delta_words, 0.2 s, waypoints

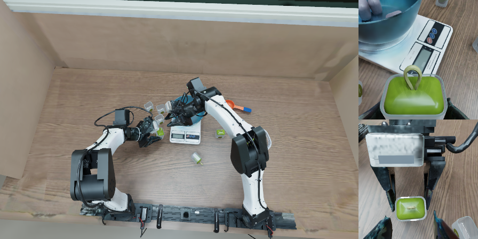R -49 744 373, -82 52 -24, -29 -1 96, 33. L -104 827 351, 77 59 25, 32 -2 -95, 45. Camera 928, 0 89 46, 100 0 0

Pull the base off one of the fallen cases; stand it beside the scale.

R right 1 down 3 near 5 tipnear 2 open 1 L right 5 up 6 near 2 tipaway 1 cw 2 tipright 3 close 45
